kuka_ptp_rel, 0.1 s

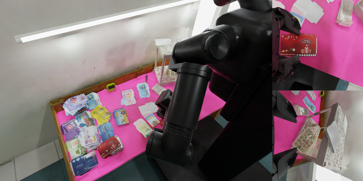R joints 58 -10 -3 -145 -7 26 3, 263 -217 206, 80 14 -58, 16 -99 -2, 82. L joints 33 37 -32 -132 -27 55 -34, 126 135 46, 14 -31 -94, -91 -41 0, 70. Camera -261 588 919, 59 -34 -73, -50 -86 0

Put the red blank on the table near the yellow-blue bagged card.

L: PTP_REL {A1 -0.49, A2 -0.59, A3 -0.42, A4 1.52, A5 0.06, A6 -0.94, A7 0.51}
L: GRIP(62.2)
